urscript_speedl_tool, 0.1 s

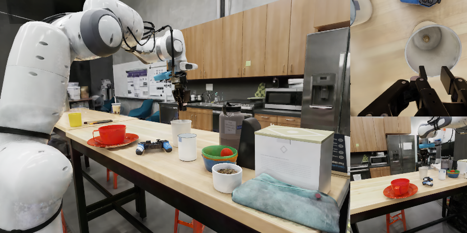R 31 113 964, 8 100 2, -46 2 89, 28. Camera 294, -1 15 99, 100 4 0

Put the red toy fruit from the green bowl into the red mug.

speedl(in_tool([0.008, -0.139, 0.005, 0.12, -0.20, 0.05]), a=5)
rq_move(156)
